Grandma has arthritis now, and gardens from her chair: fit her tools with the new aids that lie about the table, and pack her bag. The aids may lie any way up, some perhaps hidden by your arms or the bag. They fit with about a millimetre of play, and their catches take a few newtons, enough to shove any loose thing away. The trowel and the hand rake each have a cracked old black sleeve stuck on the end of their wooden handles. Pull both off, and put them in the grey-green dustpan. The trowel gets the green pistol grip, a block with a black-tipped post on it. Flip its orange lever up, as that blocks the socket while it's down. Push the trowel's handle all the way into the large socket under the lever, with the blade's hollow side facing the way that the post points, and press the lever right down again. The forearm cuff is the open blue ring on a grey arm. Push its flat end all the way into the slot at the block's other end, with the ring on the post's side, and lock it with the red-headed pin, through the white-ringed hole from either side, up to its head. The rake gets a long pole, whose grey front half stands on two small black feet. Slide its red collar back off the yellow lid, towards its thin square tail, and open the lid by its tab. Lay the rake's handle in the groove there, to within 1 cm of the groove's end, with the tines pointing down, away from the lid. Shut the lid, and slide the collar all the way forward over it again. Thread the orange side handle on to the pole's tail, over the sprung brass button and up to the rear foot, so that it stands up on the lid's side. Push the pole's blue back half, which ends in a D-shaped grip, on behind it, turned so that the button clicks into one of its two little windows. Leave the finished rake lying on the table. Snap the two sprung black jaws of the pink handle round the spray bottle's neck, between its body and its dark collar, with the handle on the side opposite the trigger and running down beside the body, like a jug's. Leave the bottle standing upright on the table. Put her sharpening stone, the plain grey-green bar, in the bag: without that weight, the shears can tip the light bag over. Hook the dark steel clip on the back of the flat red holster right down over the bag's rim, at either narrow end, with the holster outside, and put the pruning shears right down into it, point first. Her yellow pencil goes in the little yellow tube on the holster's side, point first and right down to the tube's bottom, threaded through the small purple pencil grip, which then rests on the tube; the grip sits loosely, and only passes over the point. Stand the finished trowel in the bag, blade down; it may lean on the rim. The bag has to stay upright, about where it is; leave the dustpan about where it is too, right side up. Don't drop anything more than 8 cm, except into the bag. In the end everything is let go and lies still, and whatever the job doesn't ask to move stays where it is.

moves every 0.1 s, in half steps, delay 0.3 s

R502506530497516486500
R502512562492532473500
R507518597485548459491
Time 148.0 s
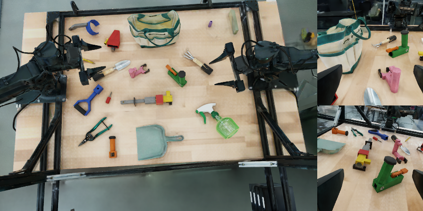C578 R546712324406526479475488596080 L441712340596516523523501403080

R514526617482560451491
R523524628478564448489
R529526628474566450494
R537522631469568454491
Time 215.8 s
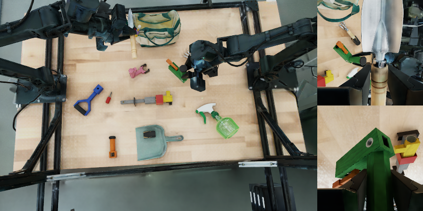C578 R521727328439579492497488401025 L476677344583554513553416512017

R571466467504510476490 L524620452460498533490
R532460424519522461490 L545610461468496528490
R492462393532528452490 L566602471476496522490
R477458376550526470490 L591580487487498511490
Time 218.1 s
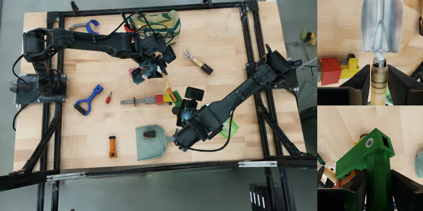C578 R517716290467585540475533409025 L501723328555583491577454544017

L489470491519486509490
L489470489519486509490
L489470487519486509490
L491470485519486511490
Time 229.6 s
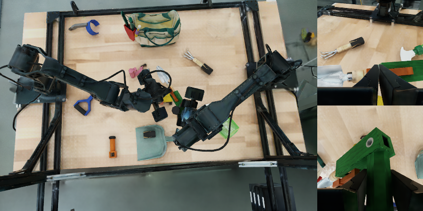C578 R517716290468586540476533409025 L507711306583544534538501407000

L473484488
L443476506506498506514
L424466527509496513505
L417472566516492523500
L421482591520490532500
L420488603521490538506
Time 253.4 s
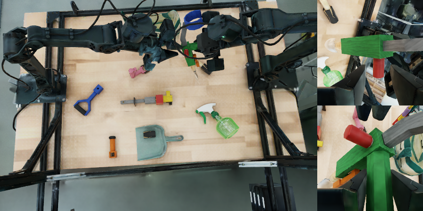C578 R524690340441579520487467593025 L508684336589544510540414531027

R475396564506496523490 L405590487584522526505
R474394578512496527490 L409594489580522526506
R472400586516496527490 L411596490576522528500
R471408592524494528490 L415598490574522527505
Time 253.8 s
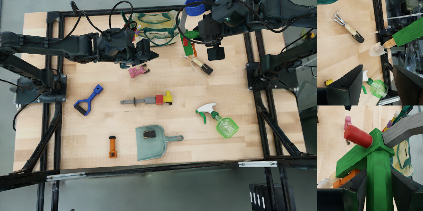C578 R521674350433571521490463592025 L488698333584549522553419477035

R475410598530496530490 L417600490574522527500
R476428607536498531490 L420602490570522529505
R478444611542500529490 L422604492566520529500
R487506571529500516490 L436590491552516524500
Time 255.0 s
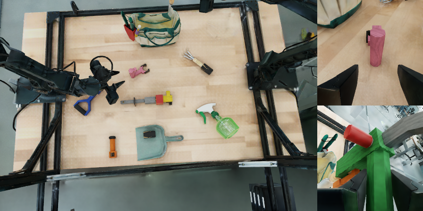C578 R513657382414536536503433574025 L456736328577548543551496414043

R498524500
R498548500
R498580500
R498592500
R498600502
R498598502
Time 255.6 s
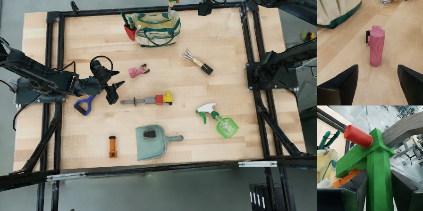C578 R513663382414535536503433574025 L456736328577548543550496414043

R498592500500500502490
R498588502500500504490
R500578504500500506490
R500568506499500508490
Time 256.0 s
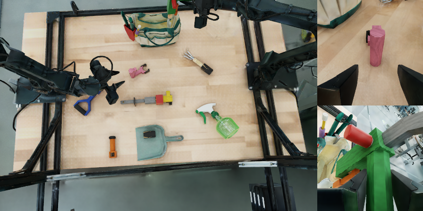C578 R513682382413535536503433574025 L456736328577548543550496414043

R506554506499500510490
R510544503497500512490
R512528503497500510490
R510520501497500508490
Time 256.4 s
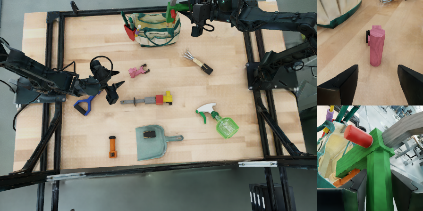C578 R513698383412530536507433574025 L456736328577548543550496414043

R506510500
R502506500
hold
hold
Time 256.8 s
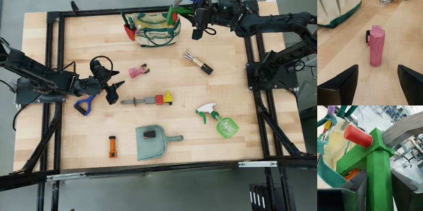C578 R515702384410525536512435575025 L456736328577548543550496414043

R500502498500498500526
R500502498500498500526
R500502500500500500522
R500502500500500500505
hold
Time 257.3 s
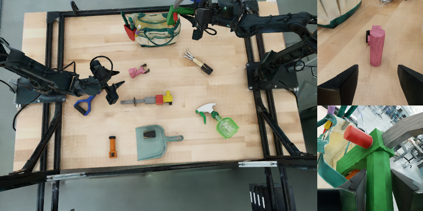C578 R515702384410525535512435575036 L456736328577548543550496414043

hold
hold
R508498497
R515494493
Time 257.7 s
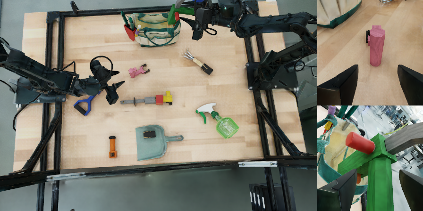C578 R515702384410525535512435575049 L456736328577548543550496414043

R523494490
R527494488
R537492485
R547490481
R556488478
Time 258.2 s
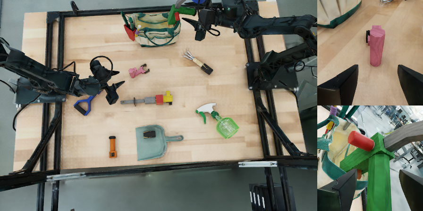C578 R518701383410525535512435575049 L456736328577548543550496414043

R560486474
R554488478
R543490481
R523494490
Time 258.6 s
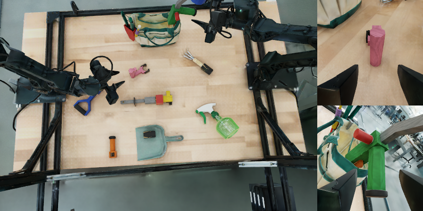C578 R530698378410524535512435575049 L456736328577548543550496414043

R506498496
hold
hold
hold
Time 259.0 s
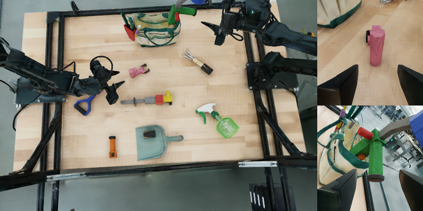C578 R535697376410525535512435575049 L456736328577548543550496414043

hold
R498512476476496494500
R493520451455490491500
R492532423431488483500
R491538407418490476500
R493538399412494468500
R497540398415498462500
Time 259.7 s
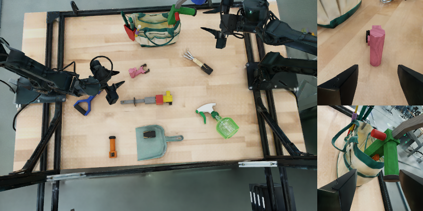C578 R534700368410538522504457590049 L456736328577548543550496414044

R503540398421502454500
R508542396426506446500
R509540396432512439500
R513540397439514433500
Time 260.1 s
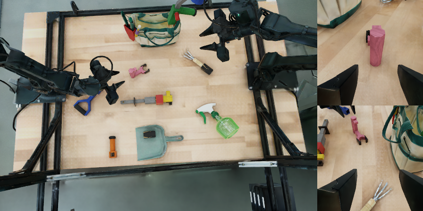C578 R533707352421562494499508600049 L456736328577548543550496414044

R519542397447520428500
R523540397455522423500
R527540398468524419500
R529540402478526416500
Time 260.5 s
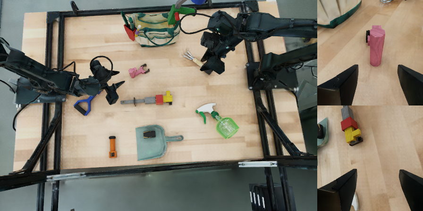C578 R535717330456582464524550583049 L456736328577548543550496414044

R533538404490528413500
R535538406500528412500
R532532422507524426500
R527526438512518441500
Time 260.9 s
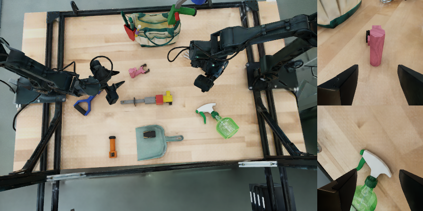C578 R540726313494589454560540569049 L456736328577548543550496414044

R514514469508510469500
R503504490503504490500
hold
hold
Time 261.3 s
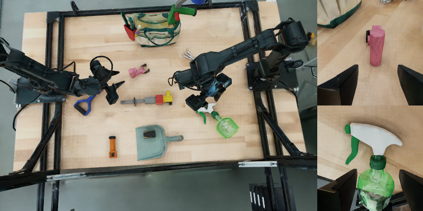C578 R547733298530585458581500558049 L456736328577548543550496414044

hold
hold
R507514492 L514508507
R513528485 L527516516
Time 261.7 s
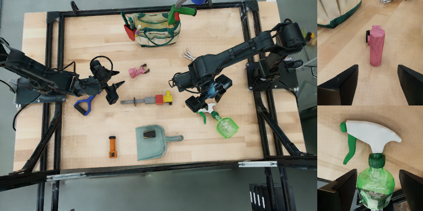C578 R547733298530585457581501558049 L456736328577548543550496414044

R518542477 L540522523
R518548475 L546526525500498498500
R518546477 L542524525
R513542481 L537520521
R509528487 L523514514
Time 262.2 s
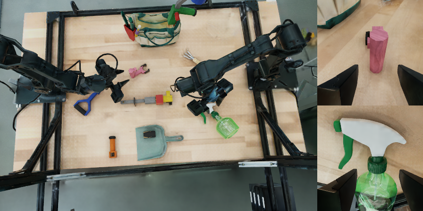C578 R550741295530585457581501559049 L463741332577548543551496414044

R507516492 L515510509
R502506496500500502460 L506506504500500500460
R500502498500500502460 L504500502500500500460
R500500500500500500463 L500500500500500500469
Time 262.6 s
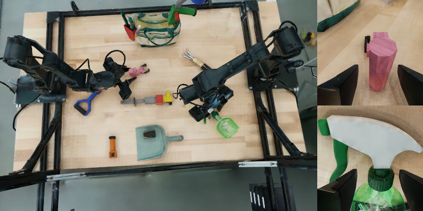C578 R552746292530585457581501559049 L468744335577547543551495414044

R500500500500500500476 L500500500500500500481
R500500500500500500476 L500500500500500500481
R500500500500500500476 L500500500500500500481
R502478502 L500478500
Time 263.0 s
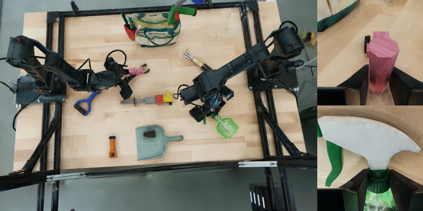C578 R552747291529585457581501558025 L469744335577547543551495414020

R500456502 L498456500
R500428500 L498428500
R502412500 L498414500
R502444500 L498444500
R500482500 L500482500
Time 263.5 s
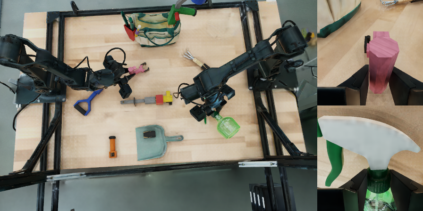C578 R552741291530585457581501558025 L468738335577548543551495414020

hold
hold
hold
hold
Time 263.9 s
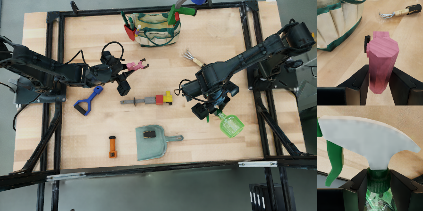C578 R552732291529585457581501558025 L468729335577547543551495414020

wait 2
R489476491487486515490 L507480480483496483490
R477452482476474530490 L513460461467492463490
R466424471464460552490 L522438439442490444490
R460410465459452563490 L525426428429488435490
R457400463459448569490 L526422420419492434490
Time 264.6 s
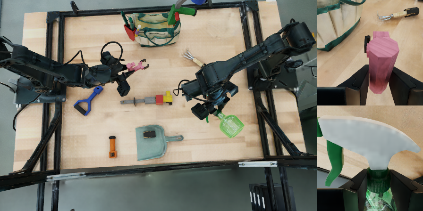C578 R550730290527585455577509563025 L469727333579545541552486416020

R457402463461448571490 L524422420416496436490
R458404465467448574490 L524420422414502440490
R458404465468450576490 L522420419410506443490
R458400465470452580490 L520422419407512449490
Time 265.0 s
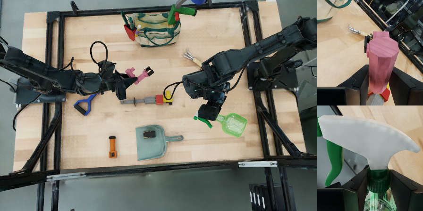C578 R542711282510578438540554574025 L474713320592526531540429441020

R458402465472452580490 L516422419405516451490
R460402465476454582490 L514422419405520453490
R460402465478456585490 L512424419405524457490
R460404465480458587490 L512424419405530461490
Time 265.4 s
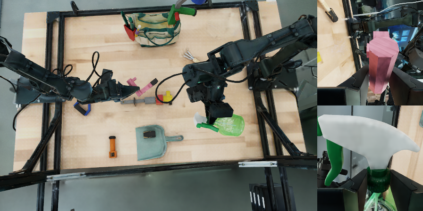C578 R533690274497563423480575563025 L478698304598504518505400496020

R460404465482460589490 L510424419404532465490
R460404465483462591490 L506424418404536469490
R460404465483464591490 L504426416404540469490
R468418472486472579490 L502426418404544471490
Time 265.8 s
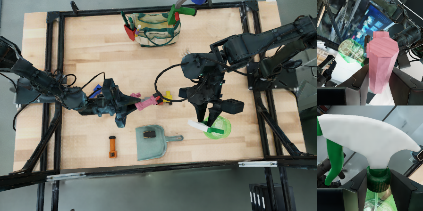C578 R525667266489543411419549533025 L481682287598482506483427566020

R474432476489478565490 L502426418404548473490
R487464487496488534490 L532432442435536483490
R496488496499496512490 L563438464465522491490
L567454485488508497490
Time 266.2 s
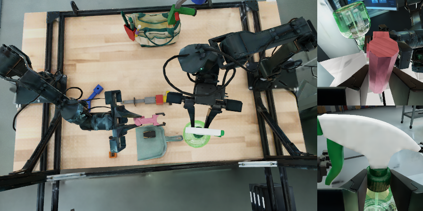C578 R521652260489529405401504513025 L482671272594466498494479598020

L559466492
L532482498
L510494499
hold
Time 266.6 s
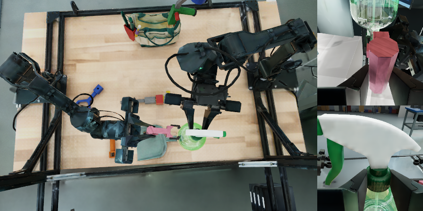C578 R520649259489527404401495509025 L494661265591460495507503600020

hold
hold
hold
hold
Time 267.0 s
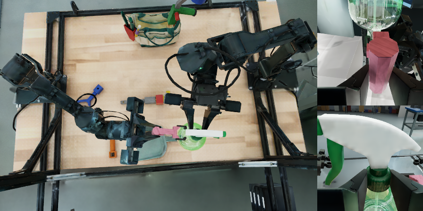C578 R520649259489527404401495509025 L496660264591460495507503600020

L508500499502498498490
L516498499
L522502498
L522500498502500498490
L520502497
L520500499
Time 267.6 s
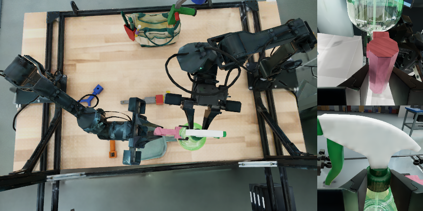C578 R520649259489527404401495509025 L499660264591459495506502600020

L520498499
L520500499
L520500499
L520502499
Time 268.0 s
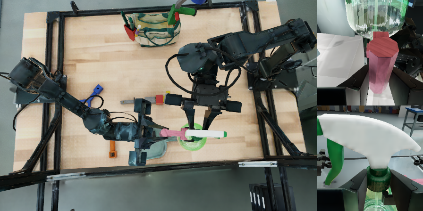C578 R521649259490526404401495509025 L503660263591459494507501600020

L516500499
L514498501
L508500503
L504498502
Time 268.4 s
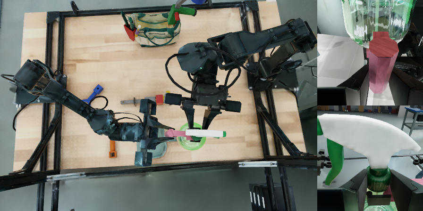C578 R520649259490526404401495509025 L506660263591459494507501600020

hold
hold
hold
hold
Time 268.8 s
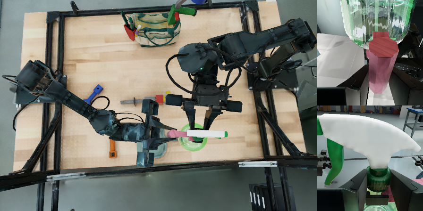C578 R521648259491526404400495508025 L507660263591459494507501600020

L502500500500500500516
L500502500500500500516
L500500502500500500514
hold
R504498498
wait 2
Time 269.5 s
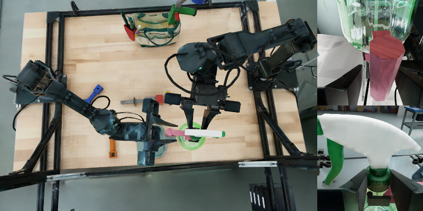C578 R520649259489527404401495510025 L508661264591459495506501600034

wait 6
L488506501
L474512500
L445526506
L421530512
R514530499 L410514526
